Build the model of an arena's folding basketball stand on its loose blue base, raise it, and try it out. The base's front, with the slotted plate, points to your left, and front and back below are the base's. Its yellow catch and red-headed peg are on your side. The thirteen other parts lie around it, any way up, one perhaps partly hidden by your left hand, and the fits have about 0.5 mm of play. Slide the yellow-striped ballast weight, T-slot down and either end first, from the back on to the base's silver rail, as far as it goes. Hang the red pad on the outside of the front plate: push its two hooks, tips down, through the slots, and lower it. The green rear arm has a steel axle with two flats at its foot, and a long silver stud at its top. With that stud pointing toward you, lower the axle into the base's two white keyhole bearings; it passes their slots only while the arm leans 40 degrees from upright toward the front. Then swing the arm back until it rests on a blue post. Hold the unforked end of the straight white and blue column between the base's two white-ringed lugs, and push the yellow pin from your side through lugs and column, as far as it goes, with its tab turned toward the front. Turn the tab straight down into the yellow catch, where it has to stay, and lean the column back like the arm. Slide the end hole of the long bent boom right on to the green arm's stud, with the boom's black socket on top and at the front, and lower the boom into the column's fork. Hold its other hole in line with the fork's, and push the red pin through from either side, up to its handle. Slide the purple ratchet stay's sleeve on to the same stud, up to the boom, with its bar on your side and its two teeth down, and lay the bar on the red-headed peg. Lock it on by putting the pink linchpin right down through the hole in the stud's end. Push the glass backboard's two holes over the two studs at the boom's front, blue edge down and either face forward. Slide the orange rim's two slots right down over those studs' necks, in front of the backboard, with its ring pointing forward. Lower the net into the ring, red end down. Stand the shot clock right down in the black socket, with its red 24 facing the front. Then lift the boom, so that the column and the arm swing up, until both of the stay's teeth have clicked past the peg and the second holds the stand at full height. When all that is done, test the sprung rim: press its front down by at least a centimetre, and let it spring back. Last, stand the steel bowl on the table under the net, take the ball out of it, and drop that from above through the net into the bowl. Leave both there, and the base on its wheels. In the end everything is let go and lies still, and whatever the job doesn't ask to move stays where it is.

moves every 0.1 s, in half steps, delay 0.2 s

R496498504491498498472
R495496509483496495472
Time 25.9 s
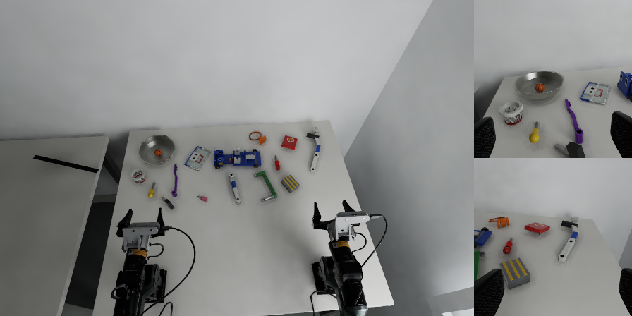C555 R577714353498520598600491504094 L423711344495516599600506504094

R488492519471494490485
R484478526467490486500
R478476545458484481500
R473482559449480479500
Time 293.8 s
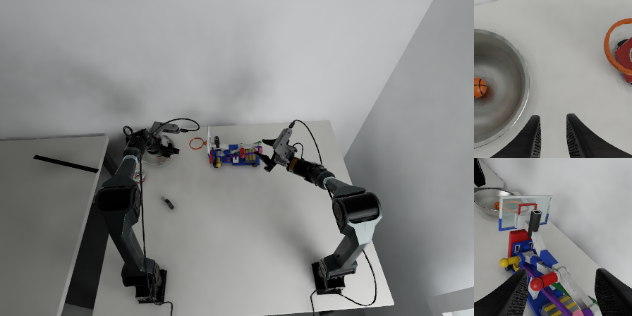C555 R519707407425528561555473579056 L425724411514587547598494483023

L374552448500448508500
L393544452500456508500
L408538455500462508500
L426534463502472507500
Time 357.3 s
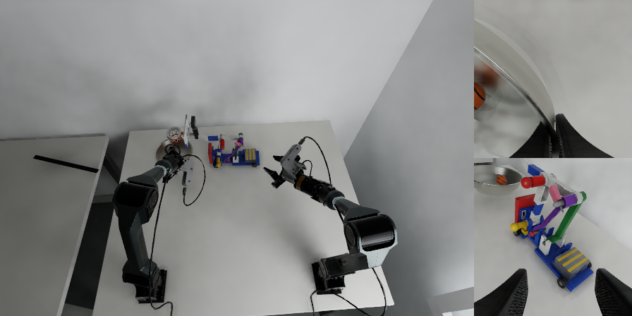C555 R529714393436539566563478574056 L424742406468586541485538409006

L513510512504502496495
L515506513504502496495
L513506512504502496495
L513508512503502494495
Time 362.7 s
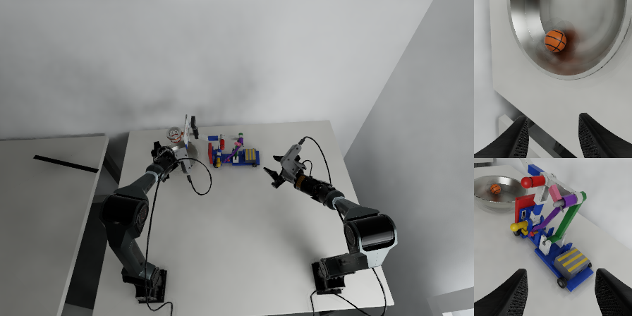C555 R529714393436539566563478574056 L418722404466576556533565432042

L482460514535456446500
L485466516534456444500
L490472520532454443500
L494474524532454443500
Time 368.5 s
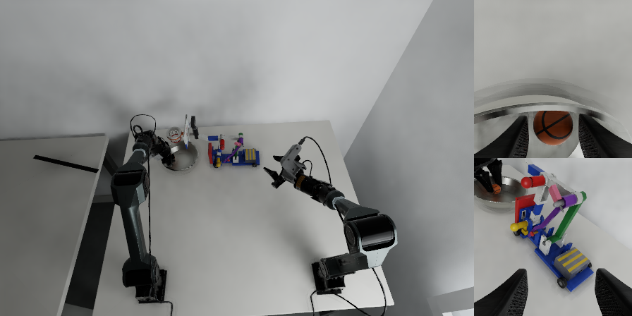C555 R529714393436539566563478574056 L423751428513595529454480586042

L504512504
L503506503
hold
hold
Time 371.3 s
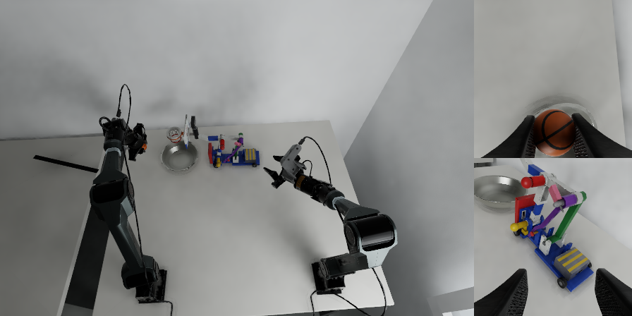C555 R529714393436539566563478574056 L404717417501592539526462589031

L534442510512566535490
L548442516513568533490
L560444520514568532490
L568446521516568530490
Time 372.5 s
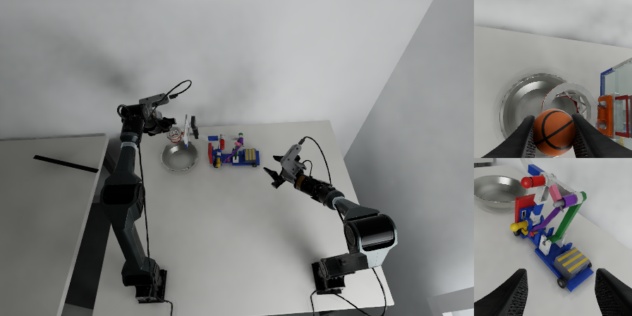C555 R529714393436539566563478574056 L431698422512585551598482507031

L519516530512512505490
L510530531509506502490
L505526524506502503490
L502514518
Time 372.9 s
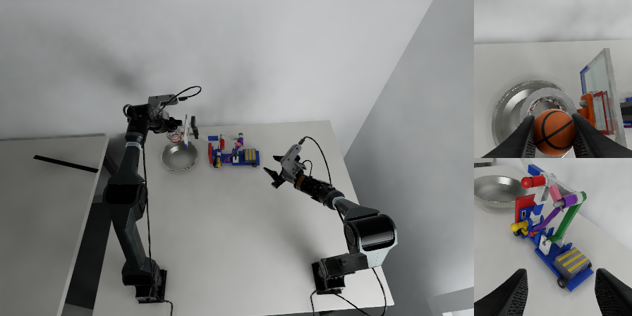C555 R529714393436539566563478574056 L435698424514583553599486497031

L504502514
L502496513506500500490
L499498513506500500490
L499498513506500500490
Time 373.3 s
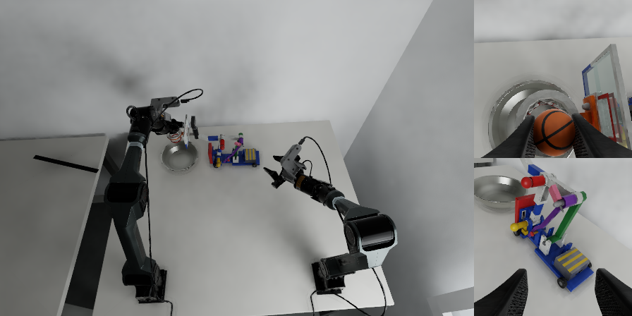C555 R529714393436539566563478574056 L436701425514584553599486496031

L499496510
L499498507
L500498503
hold
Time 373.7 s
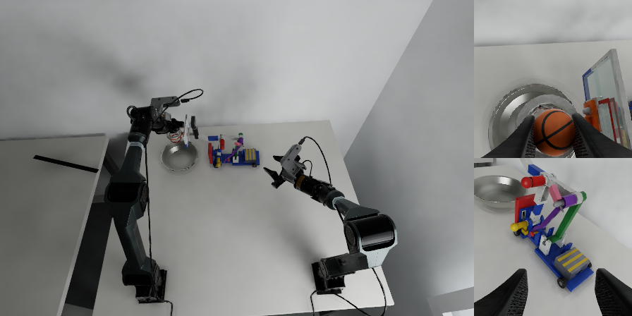C555 R529714393436539566563478574056 L436701426514583554599486496031

hold
hold
L500500500500500500526
L500500500500500500526
L499500501500498500522
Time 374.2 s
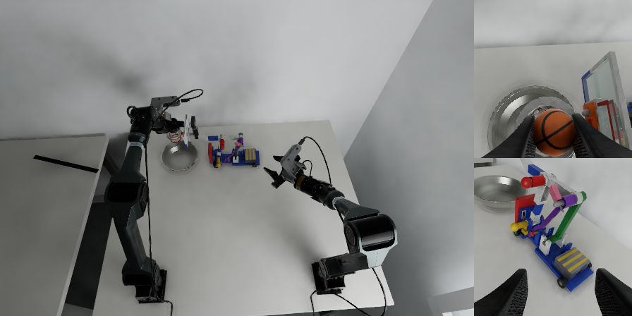C555 R529714393436539566563478574056 L436701426514582555599486496032

L499500501500498500505
hold
hold
hold
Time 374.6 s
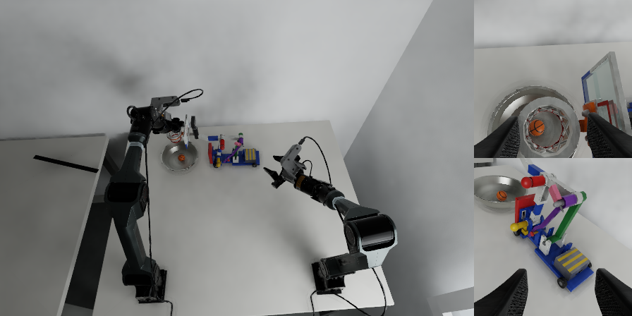C555 R529714393436539566563478574056 L436701426514582555599486496056

hold
hold
hold
hold
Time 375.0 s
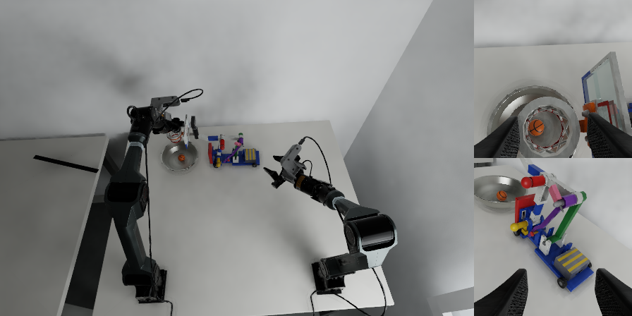C555 R529714393436539566563478574056 L436701426514582555599485496056

L491486486
L482474473
L471458455
L463444437
L464444430
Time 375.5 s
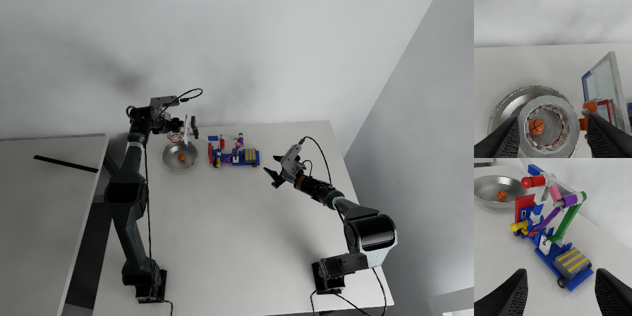C555 R529714393436539566563478574056 L435700425514582555599485497056

L468448428
L475460435
L483468441
L488478451
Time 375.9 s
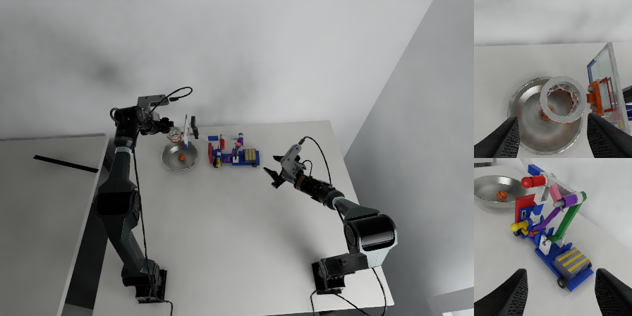C555 R529714393436539566563478574056 L429690416513581557599486497056

L491484457494502500500
L496494469496502499500
L500502479494504497500
L501508487496502499500
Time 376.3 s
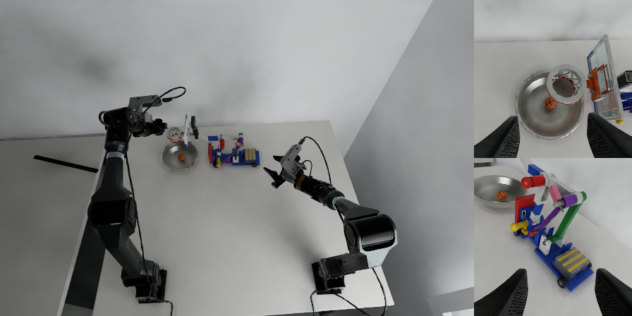C555 R529714393436539566563478574056 L426684410512581557599487497056

L502510491496504499500
L502510491496504499500
L504508493
L503508494
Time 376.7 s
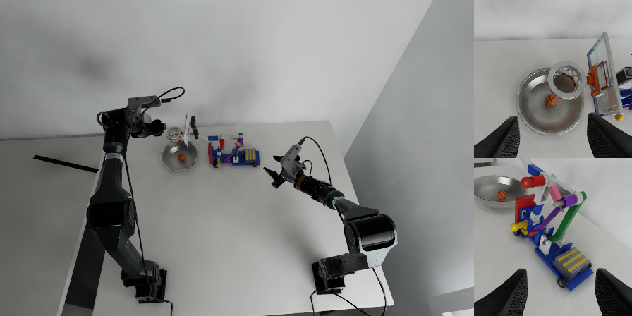C555 R529714393436539566563478574056 L426684408513582557599486497056

L503504494
L501502496
hold
hold
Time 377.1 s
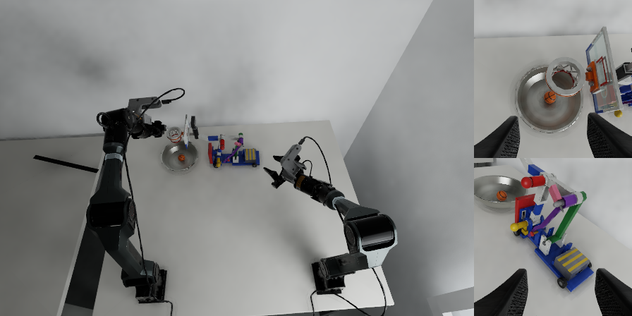C555 R529714393436539566563478574056 L426685408514582555599486496056

hold
hold
hold
hold
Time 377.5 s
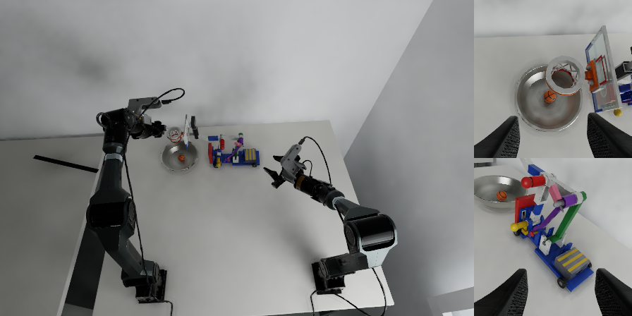C555 R529714393436539566563478574056 L426685407514582555599486496056

hold
hold
hold
hold
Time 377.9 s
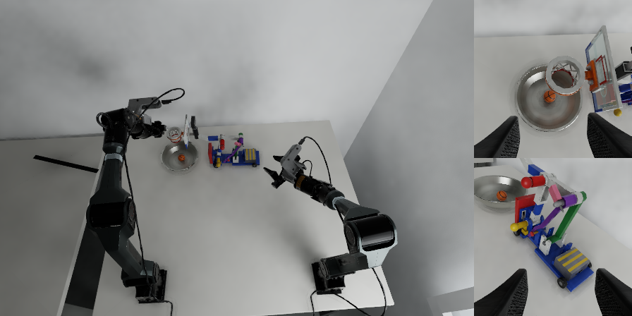C555 R529714393436539566563478574056 L426685407514582555599486496056

hold
hold
hold
hold
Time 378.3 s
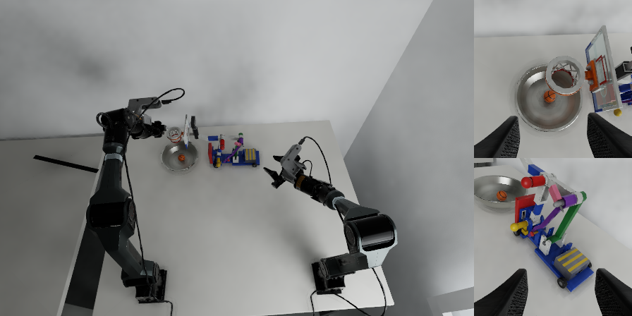C555 R529714393436539566563478574056 L426685407514582555599486496056

done
